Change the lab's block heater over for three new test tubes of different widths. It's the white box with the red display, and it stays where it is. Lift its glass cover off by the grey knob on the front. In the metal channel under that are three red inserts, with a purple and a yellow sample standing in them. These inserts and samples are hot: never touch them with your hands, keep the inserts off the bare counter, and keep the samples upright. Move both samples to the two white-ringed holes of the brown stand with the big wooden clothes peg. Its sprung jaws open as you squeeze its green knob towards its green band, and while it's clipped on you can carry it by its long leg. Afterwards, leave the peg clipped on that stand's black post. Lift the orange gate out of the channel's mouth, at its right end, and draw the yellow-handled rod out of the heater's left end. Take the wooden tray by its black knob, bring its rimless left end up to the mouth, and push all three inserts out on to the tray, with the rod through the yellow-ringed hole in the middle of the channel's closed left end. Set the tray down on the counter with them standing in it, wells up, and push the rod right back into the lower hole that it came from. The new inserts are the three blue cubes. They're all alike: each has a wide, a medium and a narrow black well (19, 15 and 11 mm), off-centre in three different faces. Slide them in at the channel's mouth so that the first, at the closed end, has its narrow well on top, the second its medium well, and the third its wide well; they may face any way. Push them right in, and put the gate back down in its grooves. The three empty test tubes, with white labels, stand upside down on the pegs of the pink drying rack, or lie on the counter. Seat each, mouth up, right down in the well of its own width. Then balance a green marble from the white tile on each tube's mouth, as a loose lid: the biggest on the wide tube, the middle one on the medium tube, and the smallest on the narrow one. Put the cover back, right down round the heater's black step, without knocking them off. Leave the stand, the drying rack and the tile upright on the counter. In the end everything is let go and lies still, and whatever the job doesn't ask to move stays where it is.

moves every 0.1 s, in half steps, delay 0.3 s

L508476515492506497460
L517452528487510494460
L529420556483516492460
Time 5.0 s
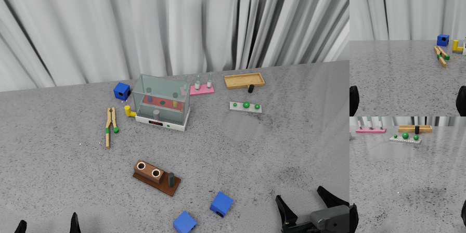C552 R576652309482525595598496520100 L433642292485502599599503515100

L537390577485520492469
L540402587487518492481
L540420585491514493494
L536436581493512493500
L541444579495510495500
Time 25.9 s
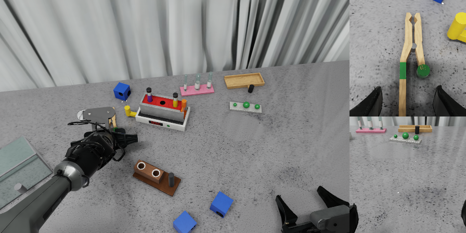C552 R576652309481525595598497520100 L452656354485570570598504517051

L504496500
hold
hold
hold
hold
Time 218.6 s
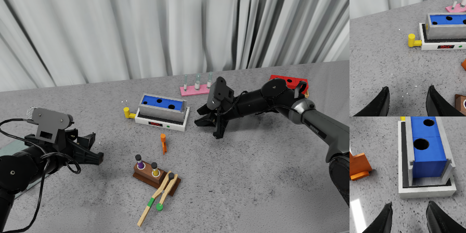C552 R517648362423561519524500597031 L448625334522558579596500473037

R461488439494506481500
R475498461496506485500
R476506483497506490500
R475508503501508492500
R471506511503508492500
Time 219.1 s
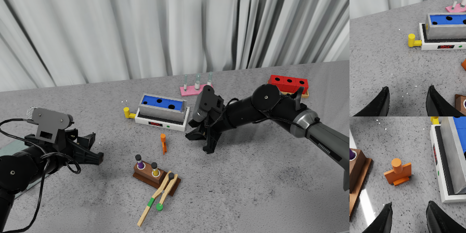C552 R510642346430569516524502597031 L448625334522558579596500473037

R473510511503506492500
R480516514503506492500
R486516516503506492500
R488514517503506492500
R488512517505506495500
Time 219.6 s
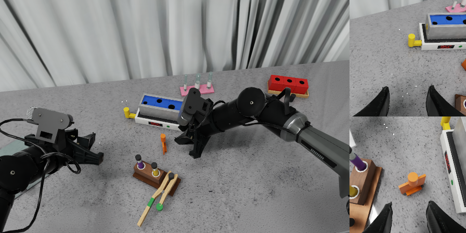C552 R503640343432572517526502597031 L448625334522558579596500473037

R488512517505506495500
R490512519505506495500
R496512520505504495500
R502512520507504495500
R504512519506504497500
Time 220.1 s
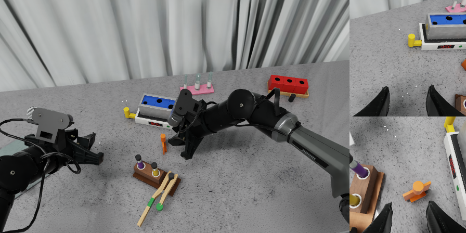C552 R499641343434573517528502596031 L448625334522558579596500473037

R504510519506504497500
R506510519506504497500
R506512519504504497500
R504510515
R505508511
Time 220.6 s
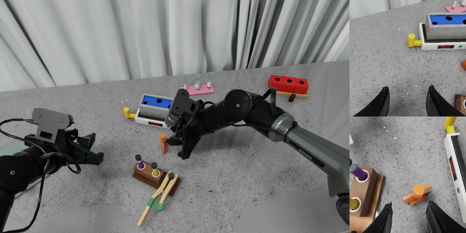C552 R498641343435574518528502596031 L448625334522558579596500473037

R503502506
R503500504
hold
hold
R489512505
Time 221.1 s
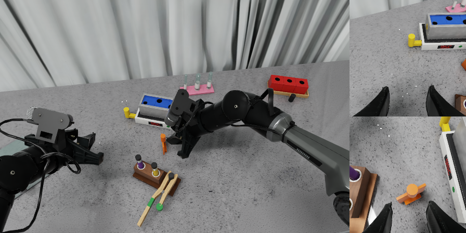C552 R499643345436574520529500596031 L448625334522558579596500473037

R481522508
R475528509
R477518503
R478510501
R478506501
R478506501
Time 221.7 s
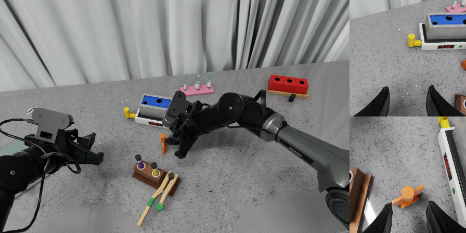C552 R497648347437575520530500595031 L448625334522558579596500473037

R480506500
R480504500
R480504500
R480502498
R484498496
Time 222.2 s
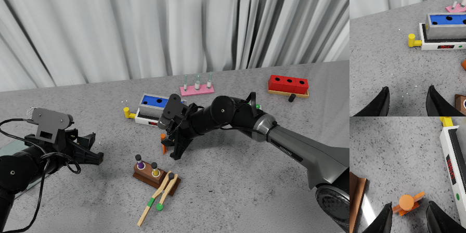C552 R494651348438576520530500595031 L448625334522558579596500473037

R487492494
R489488495
R491488495
R491488495
R491490495
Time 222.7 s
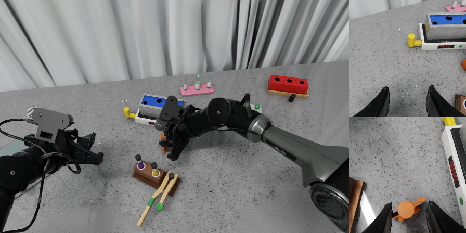C552 R493652348438576520530500595031 L448625334522558579596500473037

R493490495
R495494495
R498494498
R500496500
R500496500
R500496500
hold
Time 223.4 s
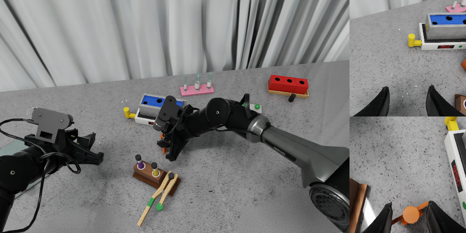C552 R492652347437575520529500596031 L448625334522558579596500473037

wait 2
R500498500502500500469
R500498500502500500469
R500498500500500500484
R502500500500500500488
R502500500500500500488
R502500500500500500488
hold
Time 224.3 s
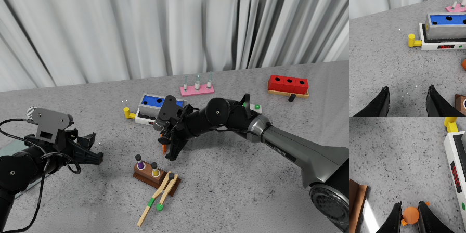C552 R492651348437575520529499596013 L448625334522558579596500473037

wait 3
R502472500
R504444500
R514408518500510502490
R528388536504518500490
R542384555504526500490
R547386564504530500490
R552420573500532498490
R551456577498532498490
